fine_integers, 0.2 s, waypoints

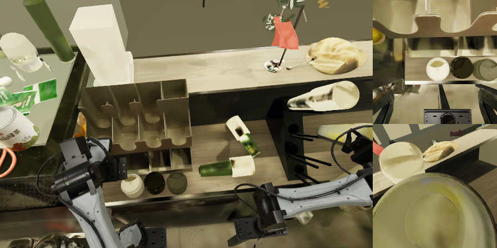R 151 -489 442, 90 -35 -26, -41 -88 -24, 90. L 189 298 325, 49 2 -87, 1 -100 -2, 98. Camera -101 48 962, 57 -3 -82, -9 -100 -2
15105,-48888,44229,23154,-7543,18684,8988,18927,29761,32509,-30198,-47,-7959,9820

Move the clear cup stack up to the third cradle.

15581,-48082,45072,23197,-6697,19145,6682,18930,29758,32524,-30196,-49,-7971,9820
